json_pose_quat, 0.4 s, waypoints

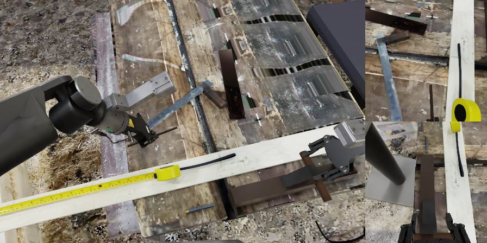R 312 -247 167, -11 56 -82, 98 19 0, 49. L 419 134 127, 17 -44 -88, -93 -37 0, 5. Camera 111 67 758, 48 -2 -88, -3 -100 0
{"right": {"position": [0.312, -0.247, 0.167], "rotation": [0.233, -0.606, -0.737, -0.189], "gripper": 0.049}, "left": {"position": [0.419, 0.134, 0.127], "rotation": [0.136, 0.802, -0.546, 0.200], "gripper": 0.005}}

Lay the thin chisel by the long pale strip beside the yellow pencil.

{"right": {"gripper": 0.050}, "left": {"position": [0.291, 0.125, 0.121], "rotation": [0.180, 0.649, -0.721, 0.161], "gripper": 0.000}}
